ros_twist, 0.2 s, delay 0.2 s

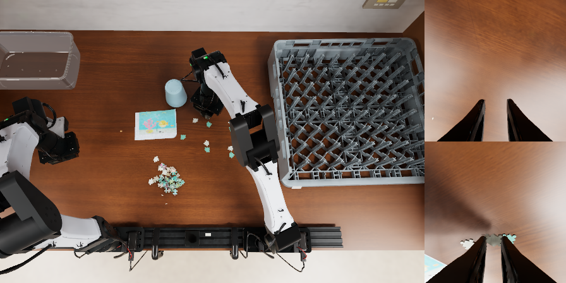R 401 -36 28, -17 8 -98, -48 -88 1, 17. L 245 378 71, 0 1 -100, 35 -94 -1, 24. Camera 32 -45 885, 30 -1 -95, 0 -100 1

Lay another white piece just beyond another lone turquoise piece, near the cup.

right_twist: {linear: {x: 0.000, y: -0.001, z: -0.015}, angular: {x: 0.00, y: 0.00, z: 0.00}}
right_gripper: {position: 0.013}
left_twist: {linear: {x: 0.000, y: 0.000, z: 0.000}, angular: {x: 0.00, y: 0.00, z: 0.00}}
left_gripper: {position: 0.023}
